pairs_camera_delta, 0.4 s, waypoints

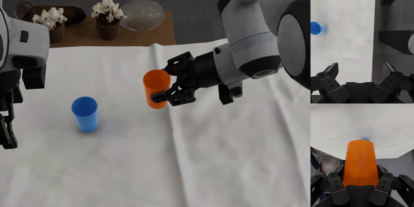R 5 -39 1059, -89 27 37, -2 77 -63, 59. L -234 29 746, -1 62 79, 8 79 -61, 85. Camera 946, 0 -62 -79

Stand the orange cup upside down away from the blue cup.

R: position x=-72 y=+16 z=-25 rotation rx=-23.0 ry=+7.2 rz=+8.1 grip=-40 | L: position x=-18 y=-37 z=+98 rotation rx=+5.1 ry=+13.7 rz=-15.4
